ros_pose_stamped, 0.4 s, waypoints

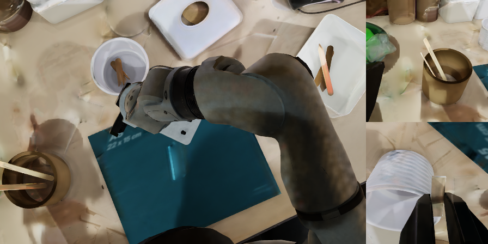R 298 19 89, 28 17 -95, -61 79 -4, 9. L 156 293 182, 92 -31 -25, -31 -95 3, 82. Camera 139 -50 856, 13 2 -99, -41 -91 -7
right_pose: {position: {x: 0.2981, y: 0.0191, z: 0.0890}, orientation: {x: -0.323, y: 0.932, z: 0.033, w: 0.162}}
right_gripper: {position: 0.0085}
left_pose: {position: {x: 0.1562, y: 0.2928, z: 0.1824}, orientation: {x: 0.781, y: -0.113, z: 0.604, w: 0.109}}
left_gripper: {position: 0.0818}

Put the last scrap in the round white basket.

right_pose: {position: {x: 0.3519, y: 0.0170, z: 0.1090}, orientation: {x: -0.165, y: 0.960, z: 0.047, w: 0.220}}
right_gripper: {position: 0.0000}
left_pose: {position: {x: 0.1561, y: 0.2923, z: 0.1826}, orientation: {x: 0.781, y: -0.113, z: 0.604, w: 0.110}}
